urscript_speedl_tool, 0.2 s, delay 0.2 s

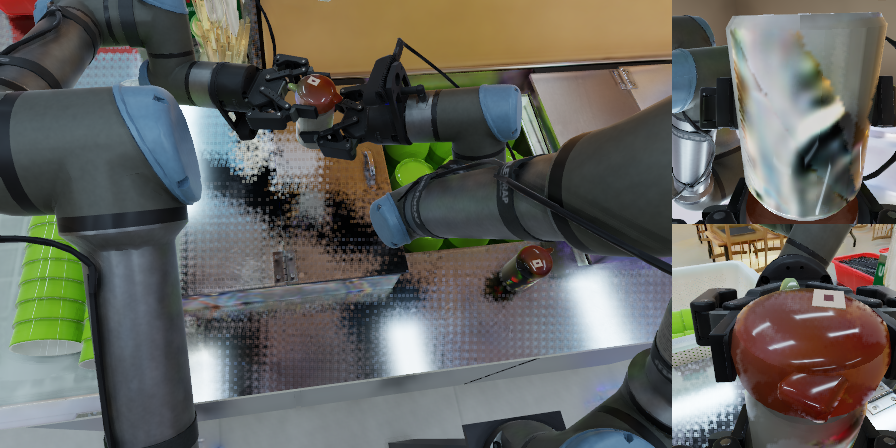R 2 607 481, -86 44 27, 30 0 95, 63. L 12 539 478, 92 -26 -29, 30 0 96, 65. Camera 855, 6 90 43, 100 -7 0

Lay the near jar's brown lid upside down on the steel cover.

speedl(in_tool([0.000, 0.000, 0.000, 0.00, 0.00, 0.00]), a=5) # right
rq_move(192) # right
speedl(in_tool([0.005, 0.001, -0.002, 0.00, 0.00, 0.00]), a=5) # left
rq_move(182) # left
